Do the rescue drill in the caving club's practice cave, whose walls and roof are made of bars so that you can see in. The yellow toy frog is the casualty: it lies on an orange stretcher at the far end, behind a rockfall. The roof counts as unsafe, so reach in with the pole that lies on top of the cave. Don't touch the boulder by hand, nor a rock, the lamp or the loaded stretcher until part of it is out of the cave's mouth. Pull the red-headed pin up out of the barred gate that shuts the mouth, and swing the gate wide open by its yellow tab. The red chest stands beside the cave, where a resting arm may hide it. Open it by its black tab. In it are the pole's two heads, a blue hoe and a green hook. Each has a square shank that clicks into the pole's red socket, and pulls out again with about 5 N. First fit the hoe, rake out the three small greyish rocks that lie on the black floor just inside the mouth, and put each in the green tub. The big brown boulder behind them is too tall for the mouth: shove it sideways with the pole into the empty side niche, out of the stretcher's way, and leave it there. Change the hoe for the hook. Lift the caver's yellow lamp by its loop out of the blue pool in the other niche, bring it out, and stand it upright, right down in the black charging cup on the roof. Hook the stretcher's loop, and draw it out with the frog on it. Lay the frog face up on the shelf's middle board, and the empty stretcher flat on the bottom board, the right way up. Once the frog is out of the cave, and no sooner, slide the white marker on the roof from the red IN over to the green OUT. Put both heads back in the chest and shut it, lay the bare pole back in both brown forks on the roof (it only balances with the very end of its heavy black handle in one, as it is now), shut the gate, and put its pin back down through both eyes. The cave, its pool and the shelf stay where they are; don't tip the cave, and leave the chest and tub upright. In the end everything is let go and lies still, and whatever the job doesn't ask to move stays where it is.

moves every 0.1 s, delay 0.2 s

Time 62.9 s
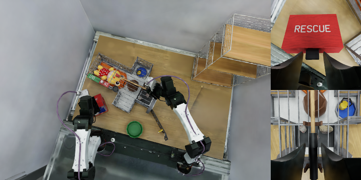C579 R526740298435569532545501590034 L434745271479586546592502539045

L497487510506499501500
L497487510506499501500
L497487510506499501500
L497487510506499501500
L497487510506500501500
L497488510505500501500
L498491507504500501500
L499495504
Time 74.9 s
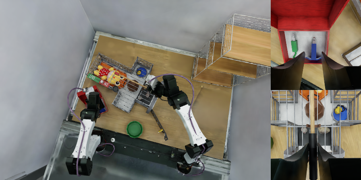C579 R526728298434567534545499590018 L438760277478588543591502541036

R500499501497500498490 L501505498
R499499502 L501505498
R500502502 L501505498
R500505502 L501505498
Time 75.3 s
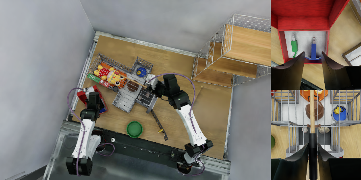C579 R526725298434568533545500590018 L438760277478588543591502541036

R500506503 L502505498
R499505504 L502505498
R499504504 L501505498
R499504505 L501505497
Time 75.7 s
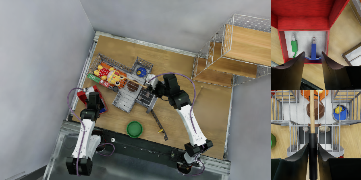C579 R526725297435569532545500590018 L438760277478588543591502541036

R499504505 L501505498
R499504505 L501505498
R499504505 L501505498
R499504505 L501505497
R499504505 L501505498
R499504505 L501505498
R499504505 L501505498
R499504505 L501505498
R499502504 L501505498
R499501504 L501505498
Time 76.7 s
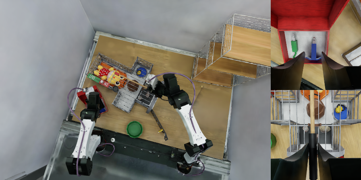C579 R526725297435569532545501590018 L438760277478588543591502541036

R499501504 L502505498
R499501504 L501505498
R499501504 L501505498
R499501504 L501505497
R499501504 L502505498
R500501503 L501505498
L501505498
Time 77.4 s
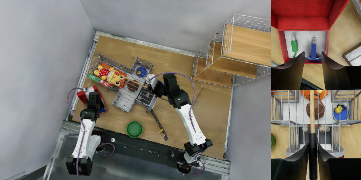C579 R526726298435569532545501590018 L438760277478588543591502541036

L501505498
L501505498
L501505498
L501505498
L502505498
L501505498
L501505498
L501505498
L501505498
L501505498
L501505498
L501505498
L501505498
L502505498
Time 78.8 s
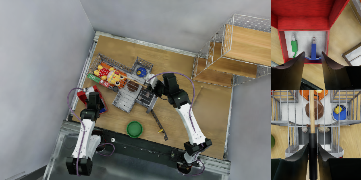C579 R526726298435569532545500590018 L438760277478588543591502541036

L502504498
L502504498
L501504498
L501504498
L501504498
L502504498
L502504498
L502503498
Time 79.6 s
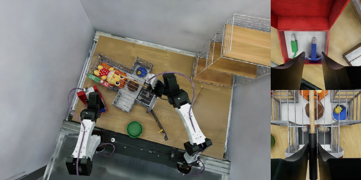C579 R526726298435569532545500590018 L438761277478587544591502541036

L502503499
L502502499
L502503499
L502503498
L502502499
L502502498
L502502499
L502502499
R498502503502500501490 L502506500
R497503507505500502490 L502510502501502498500
R497510507505500503490 L502515502
R498517506505500502490 L501518502
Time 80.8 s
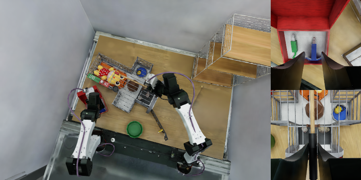C579 R526726299435569532545500590018 L438761277478587544591502541036

R499519502504500502490 L501518502
R499512500505500502490 L501517502
R499504500506500503490 L502517502
R500498499506500503490 L501516502
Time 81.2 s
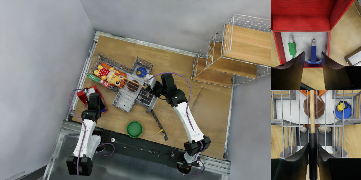C579 R526736299436570530545502590018 L438766277479587544592501540036

R501493499506500503490 L501516501
R501496497504500502490 L501517499
R501497496 L501512499500501499500
R501499495501500501490 L501508500
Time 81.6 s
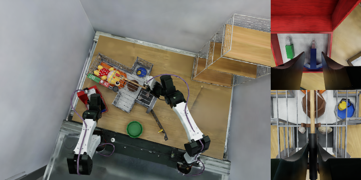C579 R526740299435570531544501590018 L438770277479587544592501540036

R501499495501500501514 L501503501499501499464
R501499495501500501513 L501503501499501499464
R501499495501500501512 L501503500499501499476
R502499495 L501502500499500499487
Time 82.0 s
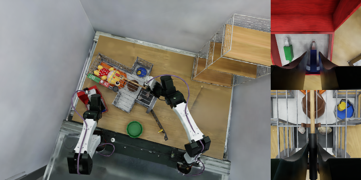C579 R526740299435569532544500590023 L438772276479587544592501540019

R502498494 L501502500499500499487
R502498494 L501502500499500499487
R502498493 L501502500
R502498493 L501502500
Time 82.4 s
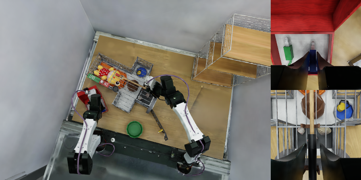C579 R526740300435569533544500590030 L438772276479587544592501540013

R502498493 L501502500
R502498493 L501502500
R502498493 L501502500
R503506491498500499500 L501502500
R504512491496501498500 L501502500
R500507496498500499500 L500495494497501499490
R497502501500500501500 L500488488494501500490
